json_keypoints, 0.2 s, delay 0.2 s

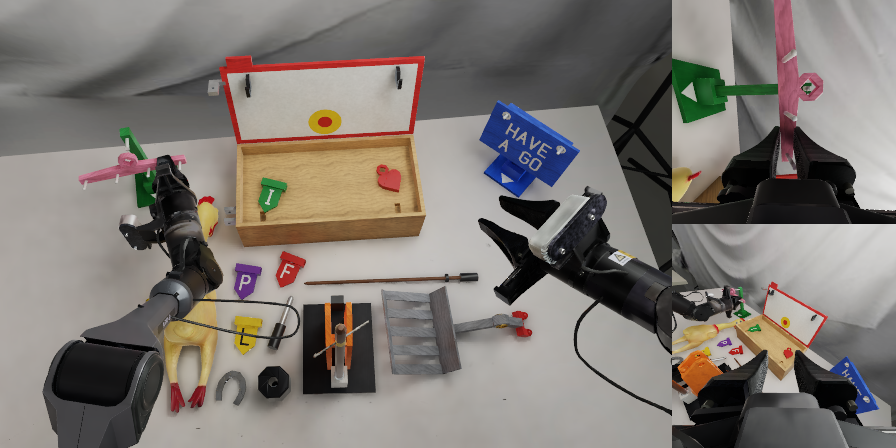R 353 -189 338, 74 54 -40, 64 -75 17, 31. L 578 276 149, 96 27 -7, 9 -4 100, 17. Camera 94 30 899, 43 -4 -90, -9 -100 0
{"right": {"points": [264.0, -254.5, 385.5, 336.6, -170.2, 333.6, 369.3, -208.7, 342.1]}, "left": {"points": [463.4, 242.9, 157.4, 580.0, 275.2, 167.0, 576.9, 276.6, 130.6]}}

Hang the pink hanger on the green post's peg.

{"right": {"points": [264.1, -254.6, 385.7, 336.1, -169.7, 333.6, 369.7, -209.1, 342.3]}, "left": {"points": [466.5, 242.2, 161.0, 582.3, 275.3, 164.0, 580.8, 276.3, 144.1]}}
